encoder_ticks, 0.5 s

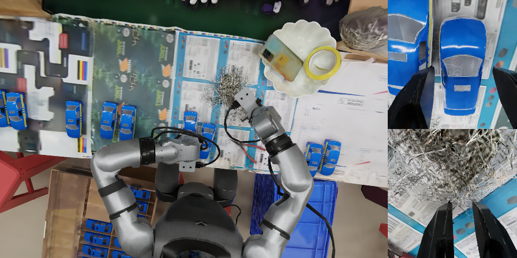R joints -80 -36 83 31 66 66 20, 300 -147 12, -1 1 -100, 72 -69 -1, 19. L joints -81 46 -93 -20 20 -3 -70, 197 48 43, -2 1 -100, -6 100 1, 55. Camera 363 53 804, -18 -2 -98, 12 -99 0
1140,1640,2991,2405,2796,2801,2280,19,1128,2577,992,1825,2273,2017,1255,55

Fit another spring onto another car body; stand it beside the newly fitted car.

1140,1640,2991,2405,2796,2801,2280,19,1156,2555,966,1865,2309,2016,1284,55
